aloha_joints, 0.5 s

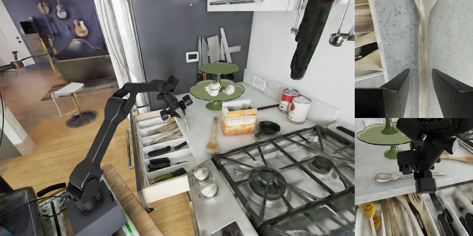R joints 19 143 123 -44 13 -44, 566 154 25, 48 -7 -87, 75 -48 45, 26. Camera 46 -485 544, 51 67 -54, 76 -65 -9
[0.333, 2.493, 2.145, -0.763, 0.225, -0.769, 0.30]

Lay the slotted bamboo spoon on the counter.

[0.349, 2.439, 2.146, -0.820, 0.235, -0.724, 0.30]
